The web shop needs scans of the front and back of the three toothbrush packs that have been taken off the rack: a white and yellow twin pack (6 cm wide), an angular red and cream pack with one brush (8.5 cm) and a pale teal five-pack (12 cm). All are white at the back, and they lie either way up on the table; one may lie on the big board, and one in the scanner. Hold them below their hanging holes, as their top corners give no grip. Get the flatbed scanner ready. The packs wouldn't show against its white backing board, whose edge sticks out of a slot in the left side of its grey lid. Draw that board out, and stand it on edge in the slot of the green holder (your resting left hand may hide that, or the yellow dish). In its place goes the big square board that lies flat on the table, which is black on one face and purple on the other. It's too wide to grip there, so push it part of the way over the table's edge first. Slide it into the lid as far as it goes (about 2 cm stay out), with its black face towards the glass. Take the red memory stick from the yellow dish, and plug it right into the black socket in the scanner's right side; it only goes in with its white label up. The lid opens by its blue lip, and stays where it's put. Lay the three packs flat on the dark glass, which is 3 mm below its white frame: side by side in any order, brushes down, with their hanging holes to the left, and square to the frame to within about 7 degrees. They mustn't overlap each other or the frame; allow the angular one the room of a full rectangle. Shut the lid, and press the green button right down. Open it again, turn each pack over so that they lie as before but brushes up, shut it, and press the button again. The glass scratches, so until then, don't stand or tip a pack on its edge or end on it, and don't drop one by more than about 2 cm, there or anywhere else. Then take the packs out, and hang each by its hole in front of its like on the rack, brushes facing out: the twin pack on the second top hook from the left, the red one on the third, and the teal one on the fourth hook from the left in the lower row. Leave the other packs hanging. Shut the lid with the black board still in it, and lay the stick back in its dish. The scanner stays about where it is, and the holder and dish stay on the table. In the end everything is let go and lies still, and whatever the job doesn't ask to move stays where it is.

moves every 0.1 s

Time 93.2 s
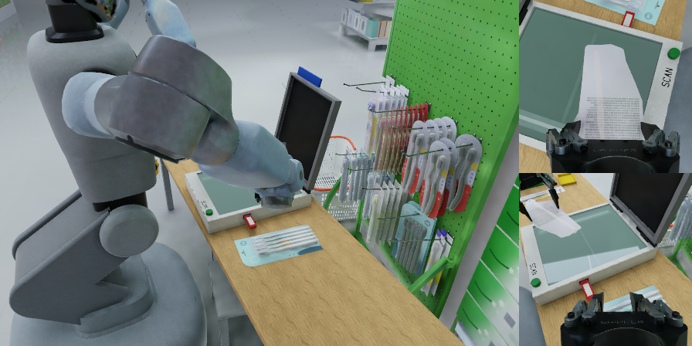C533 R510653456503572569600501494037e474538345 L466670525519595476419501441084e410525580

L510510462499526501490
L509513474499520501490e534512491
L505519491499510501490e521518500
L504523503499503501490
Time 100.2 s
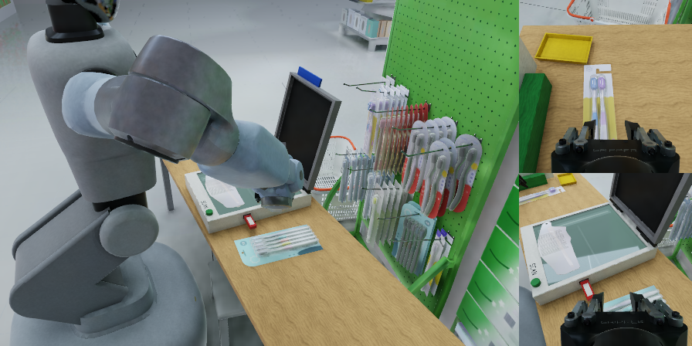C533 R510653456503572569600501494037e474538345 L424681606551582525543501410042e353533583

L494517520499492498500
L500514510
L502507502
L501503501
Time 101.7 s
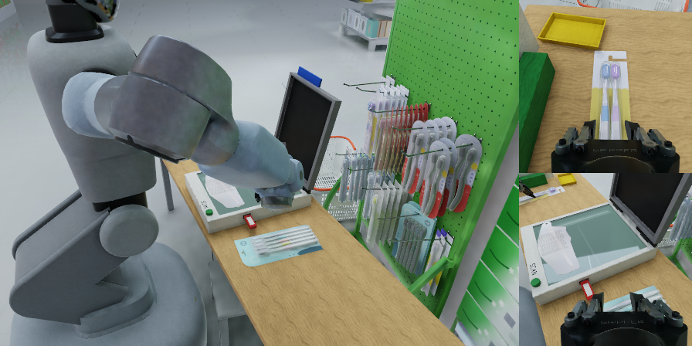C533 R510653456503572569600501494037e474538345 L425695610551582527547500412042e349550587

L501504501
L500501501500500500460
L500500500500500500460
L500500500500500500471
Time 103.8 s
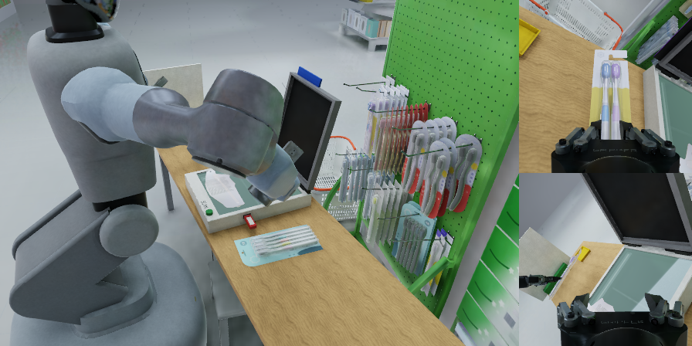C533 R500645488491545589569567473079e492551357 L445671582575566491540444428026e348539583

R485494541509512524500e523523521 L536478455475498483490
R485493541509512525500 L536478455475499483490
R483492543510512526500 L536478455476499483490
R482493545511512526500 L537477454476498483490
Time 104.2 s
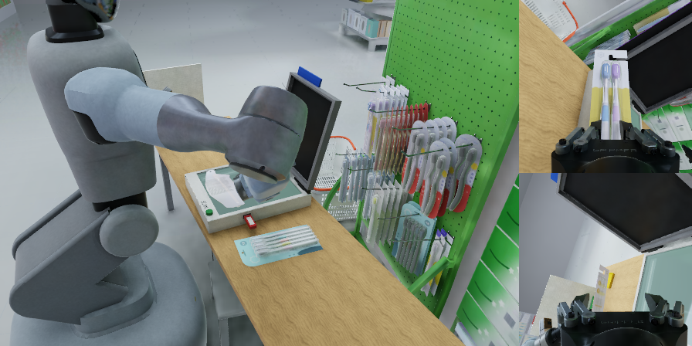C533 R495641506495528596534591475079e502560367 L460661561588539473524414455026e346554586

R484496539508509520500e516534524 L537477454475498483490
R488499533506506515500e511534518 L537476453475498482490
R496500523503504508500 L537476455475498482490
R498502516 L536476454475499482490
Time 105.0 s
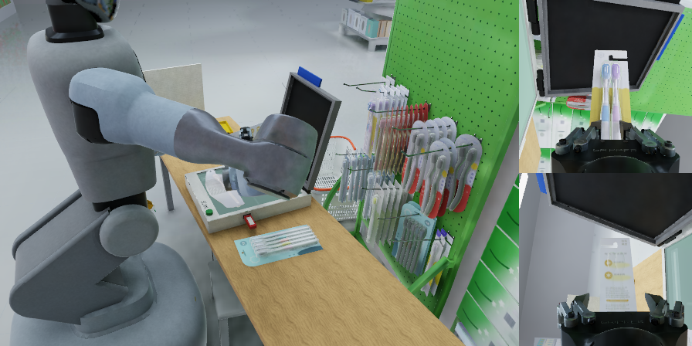C533 R491641520499521598515597480079e507573375 L485644527593480470485403517026e347604579

L506496496497499497490
L502498499
L501499502
L501498501
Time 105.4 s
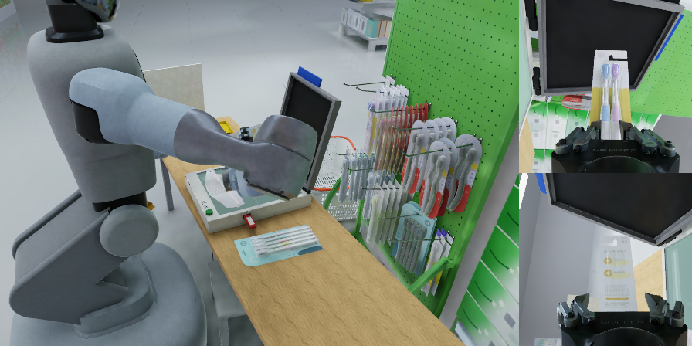C533 R492641520499521598515597480079e507573375 L486644526593478471483403519026e348607578

L501498501
L501499501
L501499502
L501499502
L500498501
L501498501
L501499501
L500499502
L501499502
R500503511501499500500 L501499501
R499506522 L500499501
R498506526 L500498501
R499504522e503519514 L501499502
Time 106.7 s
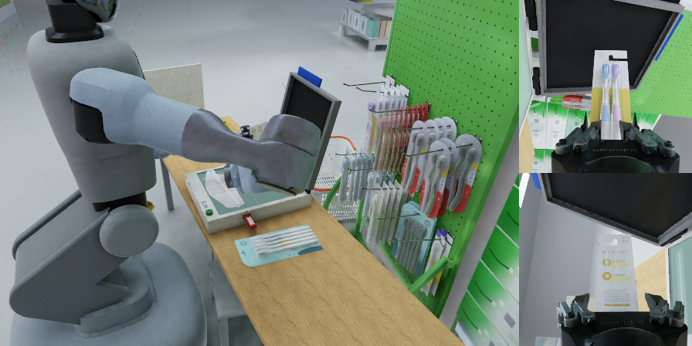C533 R491643527498520598515597481079e509576381 L486644526593478471483403519026e348607578

R499503516e500519505 L501499501
R499502511 L500499501
R498501507 L500498501
R499500505 L501499502
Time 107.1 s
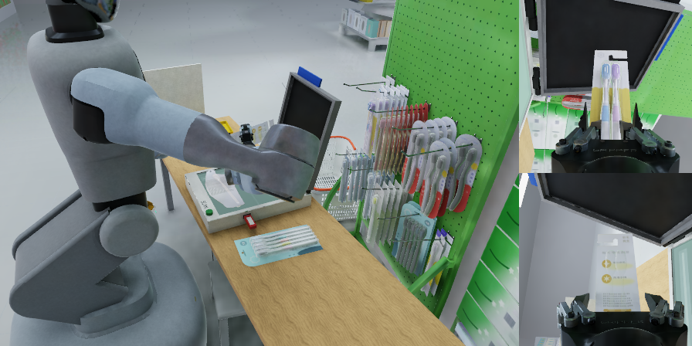C533 R491644531498520598516597480079e509581383 L486643526593478471483403519026e348607578

R500500504 L501499501
R499500503e497510497 L500499501
R499501502500500500460e497509496 L500498501
R500500500501500501460 L501499501
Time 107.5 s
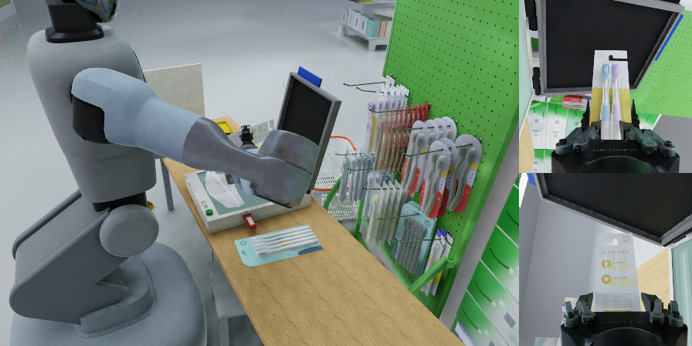C533 R491644532498520598515597480065e509583383 L486644526593478471483403519026e348607578

R500499500501500500460 L501499501
R500499500500500500460 L500499502
R500499501500500500460 L500498502
R500498501500500500460 L501498502
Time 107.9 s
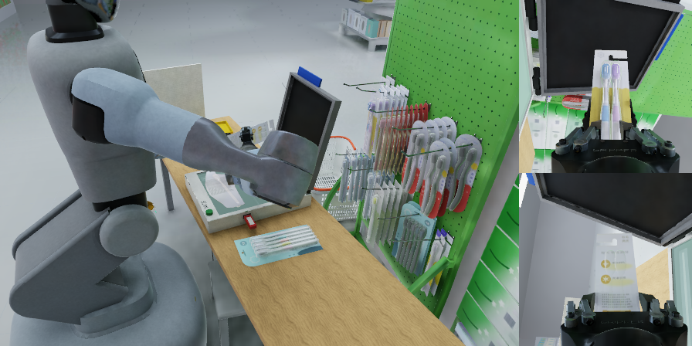C533 R491644532498520598515597480062e509583383 L486643526593478471483403519026e348607578

L501498502
L500499502
L500499501
L501498501
L501499501
L500499501
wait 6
L500499501500500500516
L500500501500500500516
L501500501500500500514
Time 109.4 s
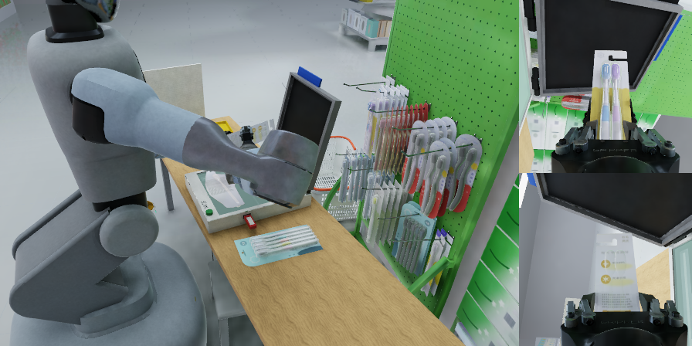C533 R492644532498520598515597481062e509583383 L486643526593478471483403518038e348607578

L501500500500500500505
hold
hold
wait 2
L495501502
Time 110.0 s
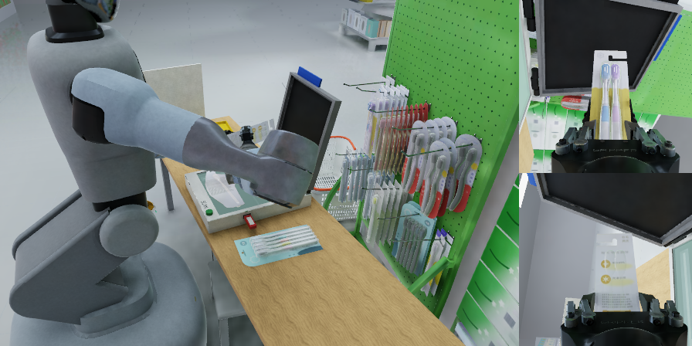C533 R492644532498520598515597481062e509583383 L486643526593478471483403518041e348607578

L490503503
L477507507
L467510509
Re497507496 L465512510502501501500
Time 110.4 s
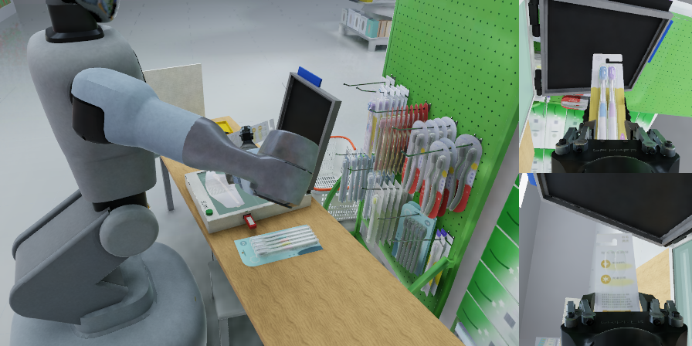C533 R491644533498520598516597481062e509583383 L477644529593477471481403518041e345601580

Re497508495 L467511509503502501500
R501503498500498498490 L474509513511505501500
R500504498499496494490 L480507516519507502500
R501509496496491488490 L487502522526509501500
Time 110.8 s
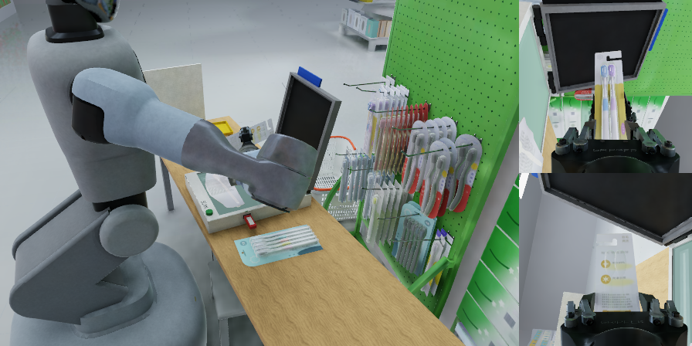C533 R490645532493521597523595481062e509583382 L467648534590485460484401500041e344589583

R499511496495486483490 L492499523530511500500
R502513496495484479490 L495499524530511500500
R501515495494483477490 L496498523529510500500
R502515495494483477490e505485509 L496498522529510500500
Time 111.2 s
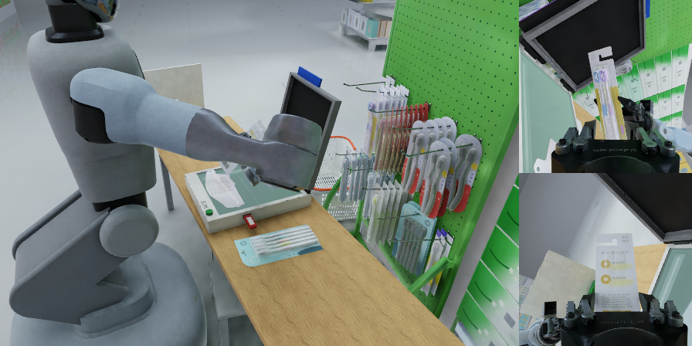C533 R489650530480532593551584482062e511577385 L464649542583503445481408466041e345574587

R501514495494482477490e505486510 L496497521529510500500
R502513496494482477490 L497496521528510500500
R502513496494482477490 L496496520528511500500
R501514496494482477490 L496496521528511500500
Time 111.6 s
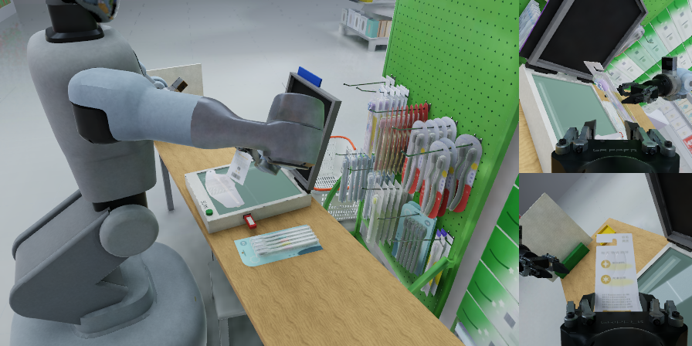C533 R488657527469551580582557496062e513569392 L461650551573532439472432432041e346558587

R500514495494482477490 L497496520528510500500
R499515495493480474490e504483520 L497496520528510500500e507462496
R500517494492478471490e503483524 L496496518528511500500e509461495
R499516496494479474490 L494499518528511500500
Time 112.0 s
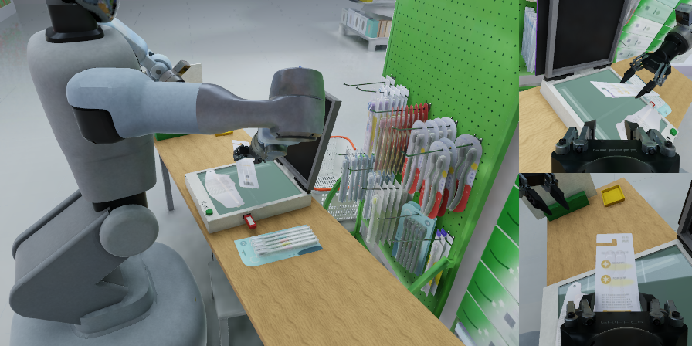C533 R488664525471571564596522520062e515562402 L459650561564556447460465415041e347544584

R497516496494481476490 L495498517527511500500
R498517495495486483490 L496497516525510501500
R497514497497490488490 L497496514523509500500
R500519497498495493490 L497498509516507500500
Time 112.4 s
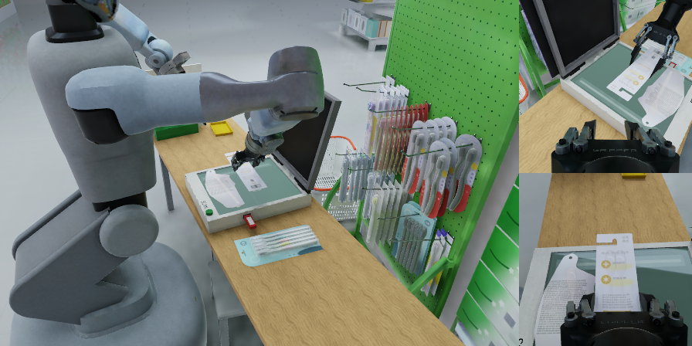C533 R488671524477581554593501537062e516558411 L457650568558572461449495414041e349533581

R499521498499498498490 L499498504510504500500
R501514499e501513500 L500499502505502500500
R502505499e501508497
hold
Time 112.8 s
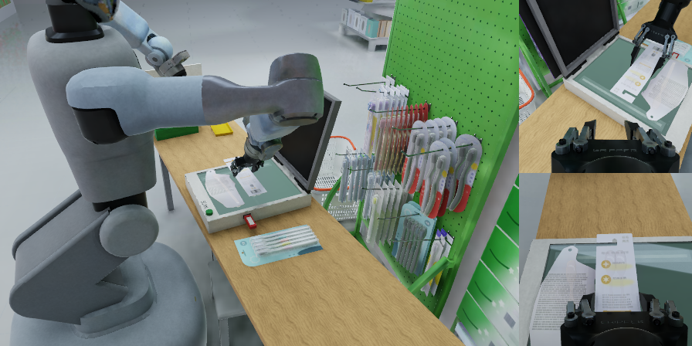C533 R487676523477582553592501538062e516561412 L457649569557574465446501416041e349530580

hold
hold
R501506499
R499512499499501500490
R499513500
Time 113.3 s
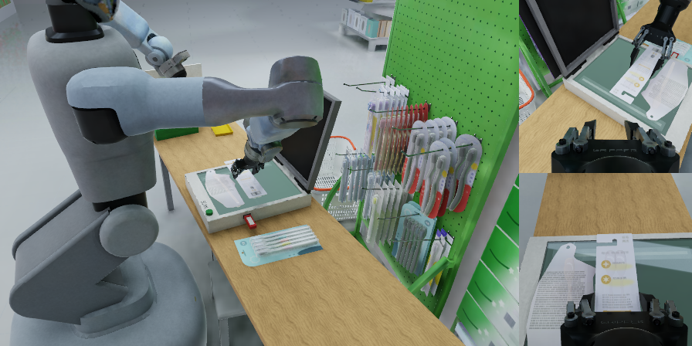C533 R487678523478582553593501537062e516562412 L457649569557574465446501416041e349530580

R499509500
R500509500
R500511500
R499509500
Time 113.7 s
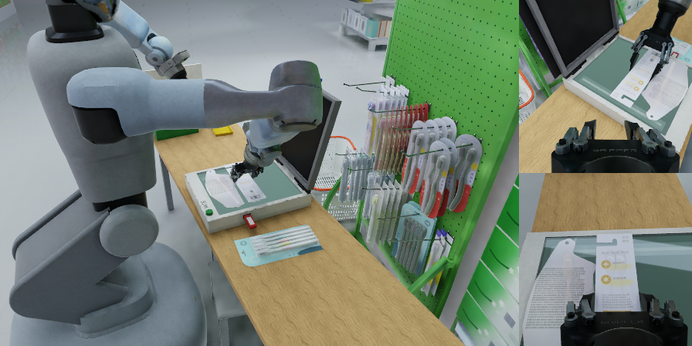C533 R487682523478582553593501537062e516564414 L457649569557574465446501416041e349530580

R500505500
R500502501
hold
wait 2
R500501500500500499514
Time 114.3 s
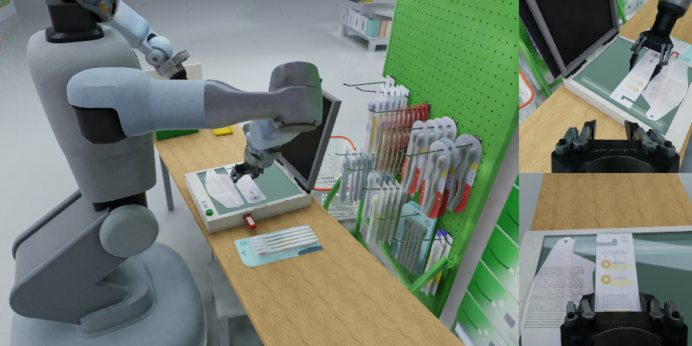C533 R487682523478582553593501537062e516565414 L457649569557574465446501416041e349530580

R500500500500500499507
R499500499500500500505
hold
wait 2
R500487498
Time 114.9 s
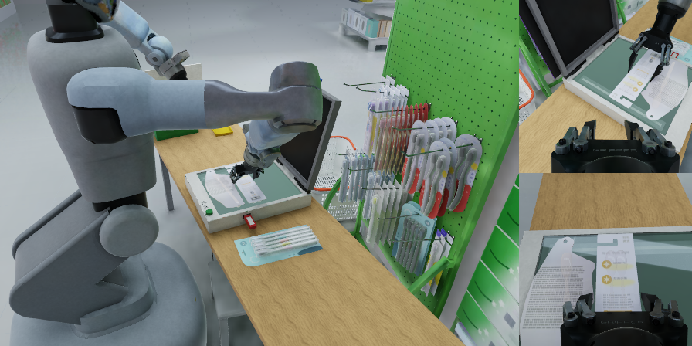C533 R487682523478582553593501537069e516564414 L457649569557574465446501416041e349530580

R501474497
R504467496500498499500
R503469493500496499500
R509481483499489496500e497484485
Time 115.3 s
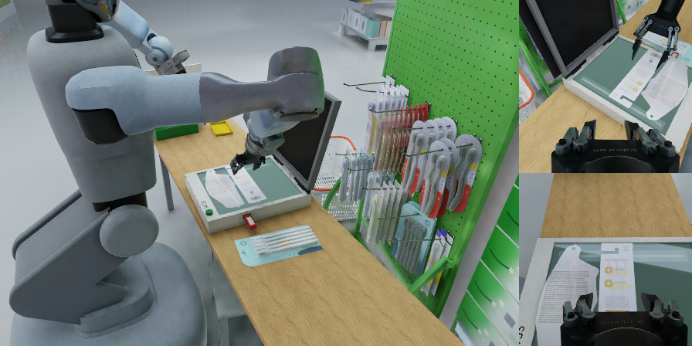C533 R488671520477583551590499543069e516556409 L457649569557574465446501416041e349530580

R515493474497483493500e497485488
R521501467496479491517
R524503464496475489517
R525505461495475489512
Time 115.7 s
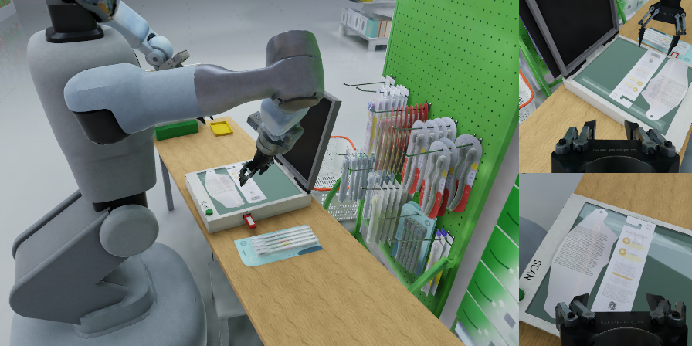C533 R495671506473589537570492571083e514549407 L457649569557574465446501416041e349530580

R524505462495475489500e497489496
R524505462495475489500e498492494
R523504463496475490500
R523504463496475489500
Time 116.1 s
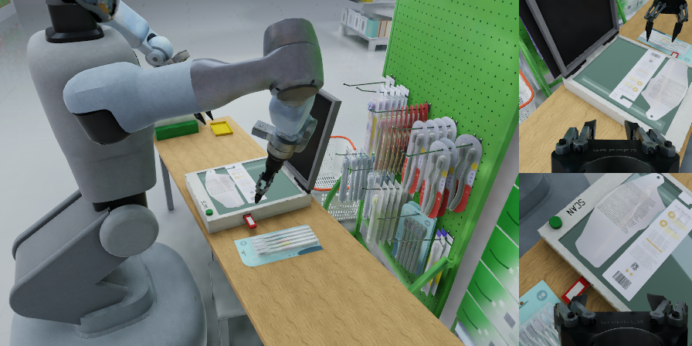C533 R504674490476595521536488593085e513545406 L457649569557574465446501416041e349530580

R523505462495475489500
R521505461495474489500
R520505461495474489500e498496489
R520505461495474490500e498500485
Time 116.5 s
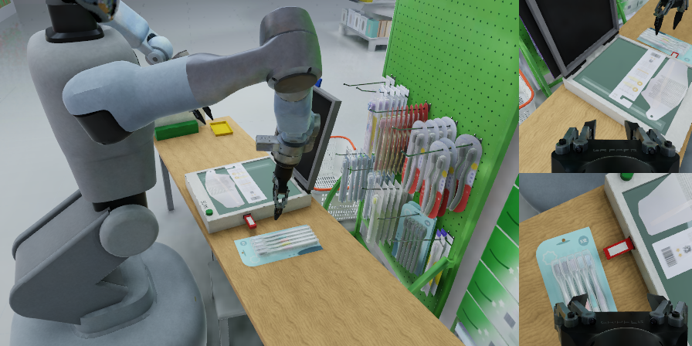C533 R514676474487599506496493600085e512541404 L457649569557574465446501416041e349530580

R520507461495473490500
R513512471496481493500
R506515482498490496500
R502515492499495498500
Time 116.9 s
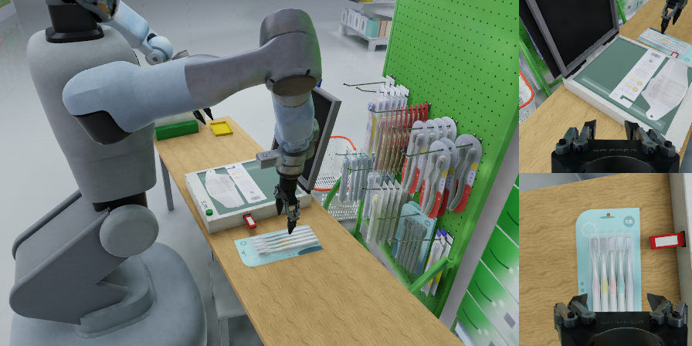C533 R519681464496600500471499596085e511542401 L457649569557574465446501416041e349530580

R498514497
R499508500e502509499
R501503500e501506497
hold
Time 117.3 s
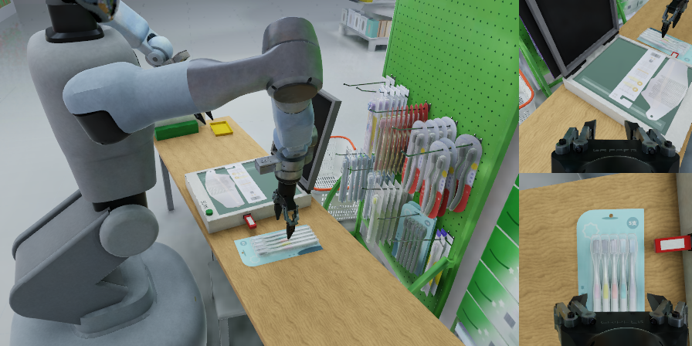C533 R518684463496600499470500595085e512544401 L457649569557574465446501416041e349530580

hold
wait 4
R499505499
R499511498
R498515498
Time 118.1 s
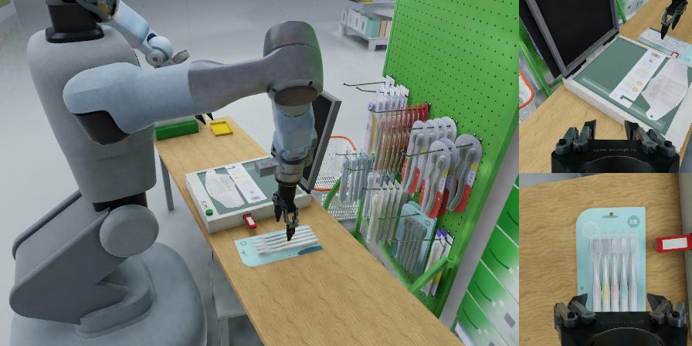C533 R518685463497600499470499595085e513546401 L457649569557574465446501416041e349530580

R499515497
R499511499
R499507500
R500506501
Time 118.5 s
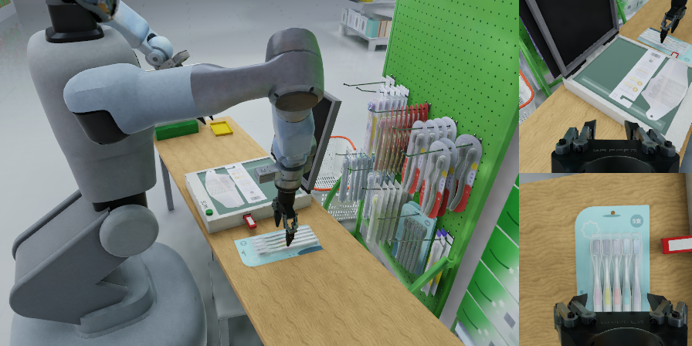C533 R518690462496600499471500596085e514548402 L457649569557574465446501416041e349530580

R500506500
R500507500
R500507500
R499508500
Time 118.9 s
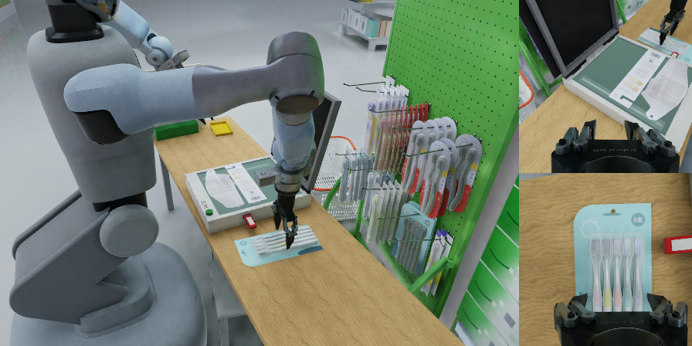C533 R518693462496600499471500596085e514550403 L457649569557574465446501416041e349530580

R500508500
R499506500
R500504501
R500502501500500500460e501505498
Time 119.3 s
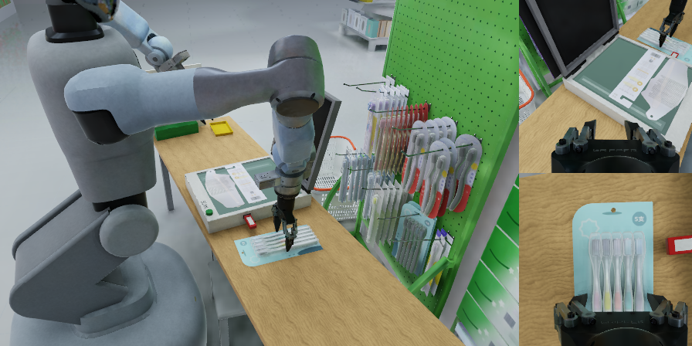C533 R518695462496600499470500596080e514552404 L457649569557574465446501416041e349530580

R500501501500500500460e500504497
R500500501500500500460
R500500500500500500460
R500500500500500500460
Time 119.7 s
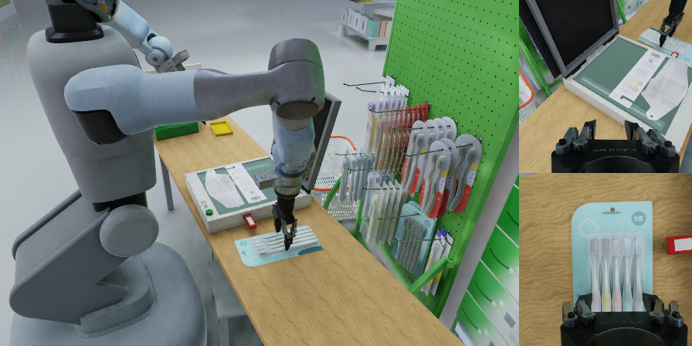C533 R518695462496600499471500596070e514552403 L457649569557574465446501416041e349530580

R500500500500500500460
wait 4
R500485500
R500471500
R500465506501503501490
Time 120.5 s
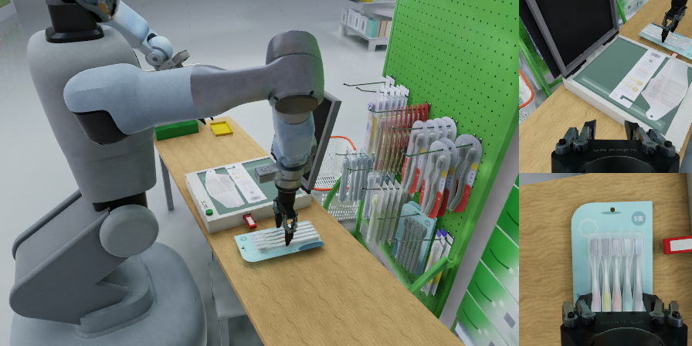C533 R518688462496600499472500596070e513549401 L457649569557574465446501416041e349530580

R497466510502506502490
R494471519504513503490e496495486
R491476526505520505490e498502488
R488480532506524507490 L501499497497498499479
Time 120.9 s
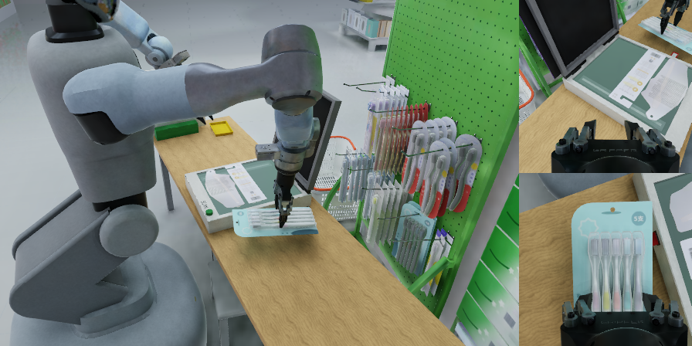C533 R515677470490599506495494600070e512546396 L457649569557574464447500415038e349530580

R489481534506526507490 L502499494494496498479
R490481534506527507490 L505498486488491495485
R489481534506527508490 L507497481482487492500
R488481534507527508490e500514488 L506498477479485491500
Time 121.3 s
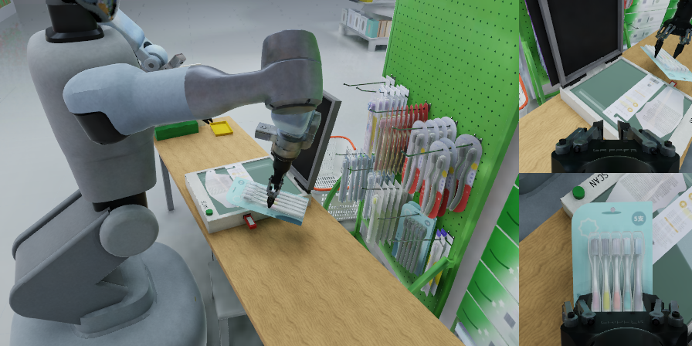C533 R511669484484597520536487592070e512548394 L459648563568561460459487410020e347534581

R488481534507527507490e500517486 L506498476477483491500
R485482534506528508490 L507498474476483491500
R484481535506527508490 L506499474476483491500
R485481534507526508490 L507498474476483491500
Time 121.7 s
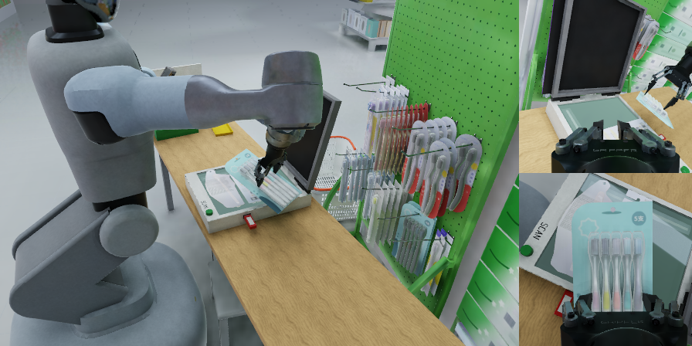C533 R506662497485592535572485568070e512554390 L463645553585537462478460411020e346543584

R485481533507526508490 L506500473476483492500
R485481533506527508490 L506500473476483492500
R484481534506526508490 L505499472476483491500
R484481534506526507490 L507499470474482490500
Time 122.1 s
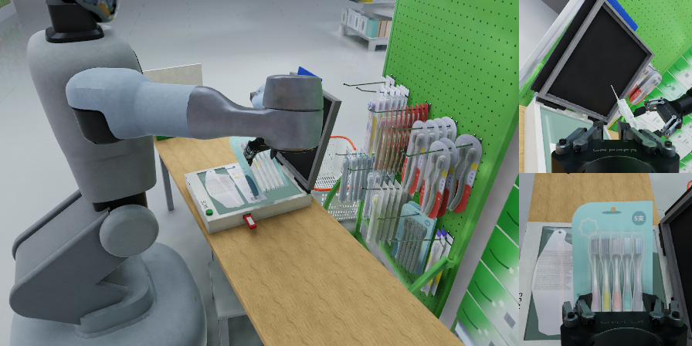C533 R501654511493587549595491531070e513561390 L467644543596513477491434426020e345560586

R484481533506526507490e504494517 L509499468471480490500
R485482530505522506490 L510499475478486493500
R487484527505521506490 L510499484487491495500
R489489520504514504490 L511500496495495498500
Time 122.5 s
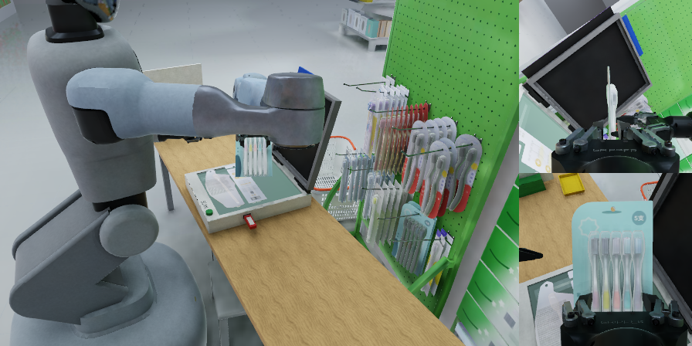C533 R497648523503583556600498497070e514562396 L471643534600500493496417445020e342582584

R490492513503508503490e502485515 L511501500
R495496506501504502490e501481510 L508500501
R500498501 L504499501
hold
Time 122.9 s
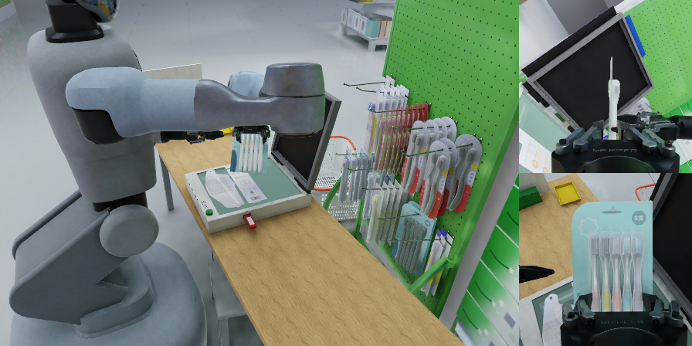C533 R495647525504582557600501492070e515559399 L473643534600500493497416446020e341586583

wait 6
L506499500
L513498500
L516496500500501500500
L516496501
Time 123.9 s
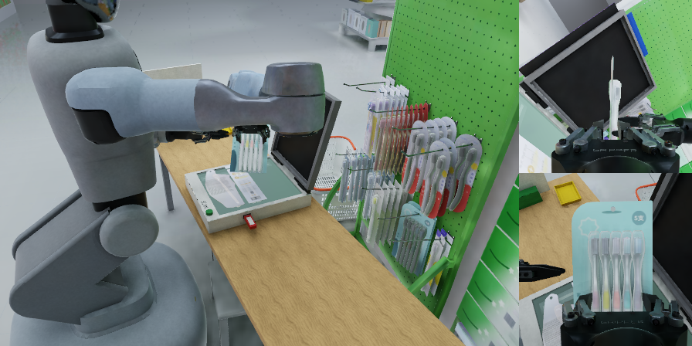C533 R495647525504582557600501492070e515559399 L477643534600501493497416446020e341589582

L513496501e494512492
L511498500e492514490
L513500501
L518501500
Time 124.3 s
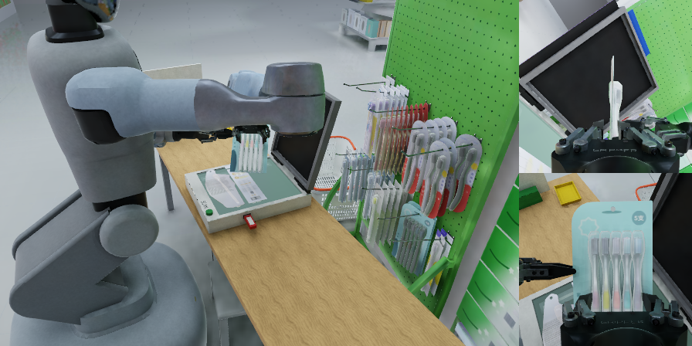C533 R495647525504582557600501492070e515559399 L483642534600501493497416446020e339594579

L514498500
L507498500e494512491
L502500500501500500480e493507492
L499501501500499501480
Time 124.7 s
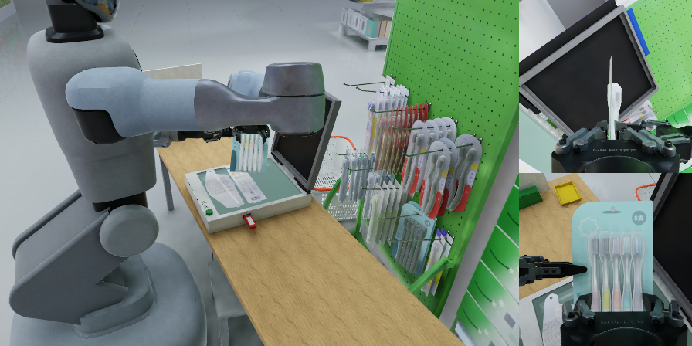C533 R495647525504582557600501492070e515559399 L487642534600501493497416445011e339600577

L499501500500500501490
hold
hold
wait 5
R500500500500500499517
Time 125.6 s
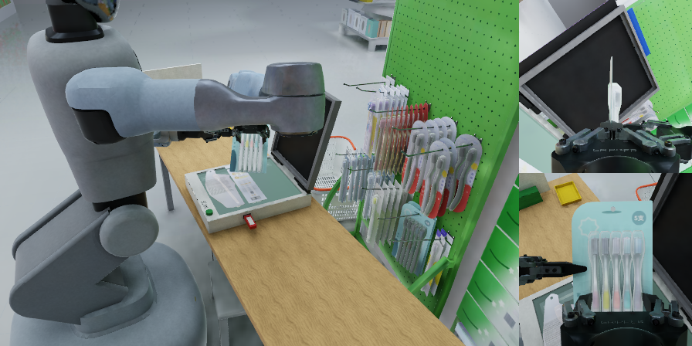C533 R495647525504582557600501492070e515559399 L487642534600501493497416445002e339599577

R500500500500500499517
R500500500500500500514
R498500500500500501505
hold
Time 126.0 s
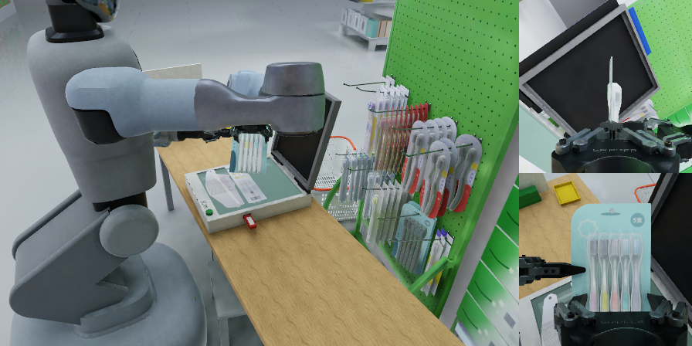C533 R495646525505582557600500492085e515558399 L487642534600502493497416445002e338599577

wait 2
R499496497
R499491494
R499480487e494474486
R498472481e490466480 Le494506493
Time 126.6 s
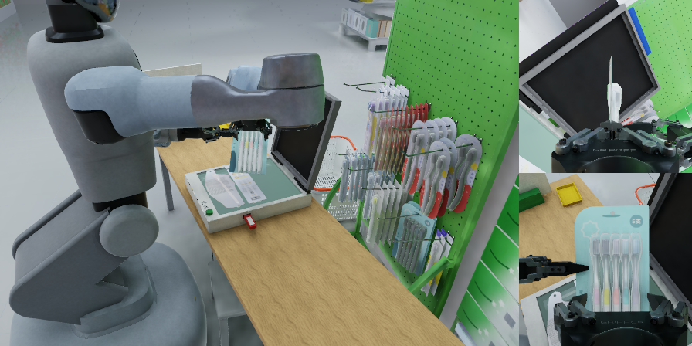C533 R495641522504582557600501491085e513554395 L487642534600502493497416445002e338599576

R501469477501498498500 Le493507492
R500472476501497497500
R503480475503492491500e484480468 L500501499497500501499
R506486476505486485500e482482465 L501502498493500501499
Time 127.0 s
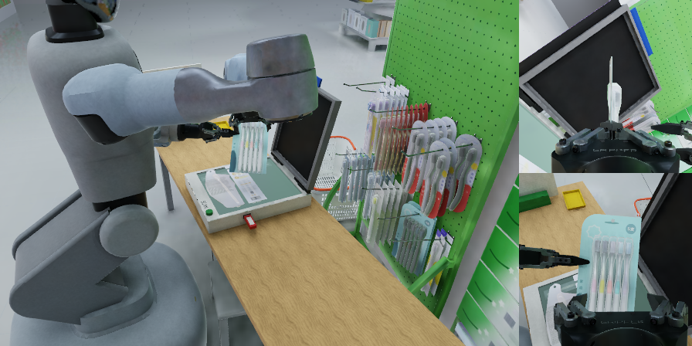C533 R497630513507579561600490501085e507545382 L487642534600502493498415448002e336601574

R508496472504483482460 L503503496485500503499e494510491
R508499473505481480460 L503505495479500505499e493511489
R508502474506480481460 L504504494475499505499
R508502475506481481464e476503461 L505505493473499505499
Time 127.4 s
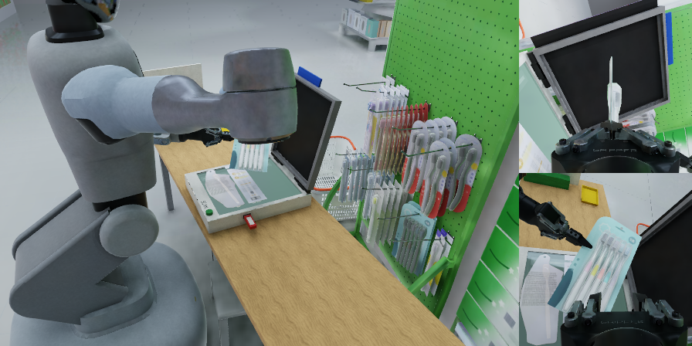C533 R502629503512570570588459526039e498546366 L488646532599508493506403478002e335605571

R509502475505482481475e474506462 L505505492472499506499
R508502475505481481487 L505504493472499506499
R510502475506481481500 L505504493471500506499
R512502475506482481500 L505505493472500506499
